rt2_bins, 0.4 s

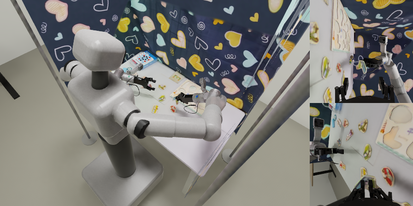R 429 -108 112, -14 79 -60, 30 -54 -79, 9. L 397 81 119, 45 -89 -8, 5 -6 100, 69. Camera -247 -557 1118, 43 42 -80, 70 -72 0

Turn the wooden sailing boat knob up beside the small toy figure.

0 130 89 113 76 110 154 255 128 128 129 128 128 129 0
